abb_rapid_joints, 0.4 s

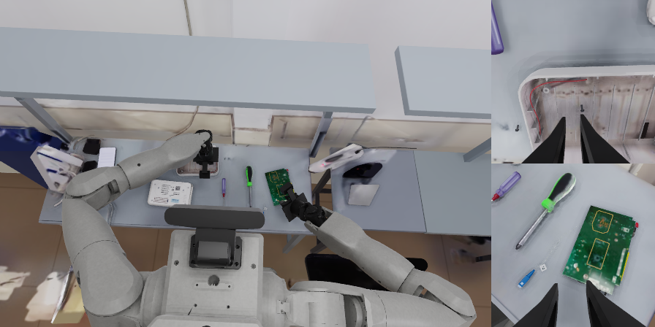R joints 5 -70 38 126 -56 -30 -10, 387 -204 111, 48 43 -76, 64 -76 -2, 28. L joints 55 37 -84 -85 -39 -35 70, 559 120 42, -2 1 -100, -5 100 1, 14. Camera 13 -48 1372, 38 0 -92, 5 -100 2
T_ROB_R: MoveAbsJ [5.1,-70.5,38.0,125.7,-56.0,-29.8,-10.4], vmax, fine, tool0;
T_ROB_R: g_MoveTo 27.6;
T_ROB_L: MoveAbsJ [54.8,36.8,-83.6,-84.7,-38.8,-35.5,69.8], vmax, fine, tool0;
T_ROB_L: g_MoveTo 13.9;

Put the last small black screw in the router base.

T_ROB_R: MoveAbsJ [-13.5,-70.9,48.3,118.9,-25.5,-32.0,32.6], vmax, fine, tool0;
T_ROB_R: g_MoveTo 3.7;
T_ROB_L: MoveAbsJ [58.1,30.0,-83.1,-80.5,-36.3,-35.9,73.3], vmax, fine, tool0;
T_ROB_L: g_MoveTo 28.6;
